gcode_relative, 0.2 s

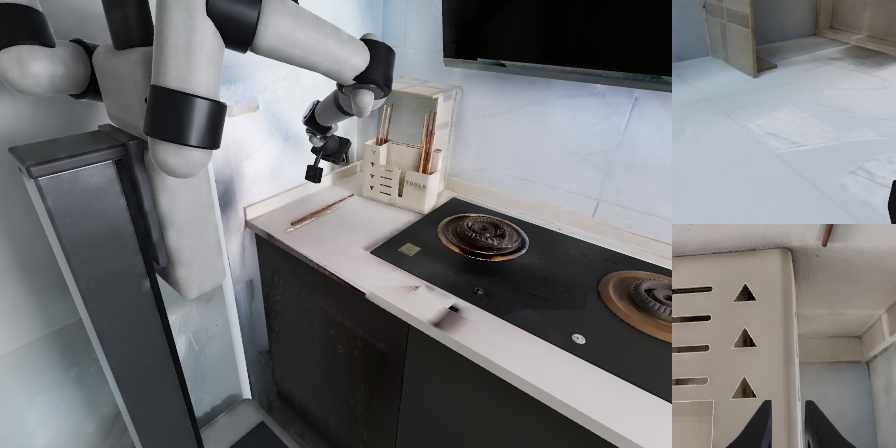R 516 79 150, 70 7 -71, -7 100 2, 13. L 401 156 502, 79 2 -61, -61 1 -79, 89. Camera -265 -654 557, 62 61 -49, 70 -72 -1

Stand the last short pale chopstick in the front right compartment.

T1 G91 G1 X-8.6 Y5.9 Z-24.1 A-0.9 B10.7 C-1.0 S12.9
